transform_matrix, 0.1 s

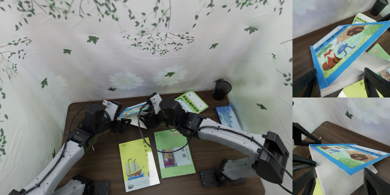R 275 17 214, 53 67 -52, 64 -72 -27, 73. L 274 124 181, 52 -61 -60, -60 -76 26, 73. Camera -87 30 919, 53 -3 -85, -9 -100 -2
right matrix: 0.551 0.644 0.530 0.275 0.189 -0.715 0.673 0.017 0.813 -0.271 -0.516 0.214; gripper: 0.073
left matrix: 0.611 -0.601 0.515 0.274 -0.229 -0.758 -0.611 0.124 0.757 0.255 -0.601 0.181; gripper: 0.073

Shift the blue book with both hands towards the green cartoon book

right matrix: 0.539 0.695 0.476 0.263 0.192 -0.651 0.734 0.032 0.820 -0.304 -0.484 0.224; gripper: 0.072
left matrix: 0.509 -0.730 0.456 0.265 -0.227 -0.625 -0.747 0.098 0.830 0.277 -0.483 0.229; gripper: 0.072
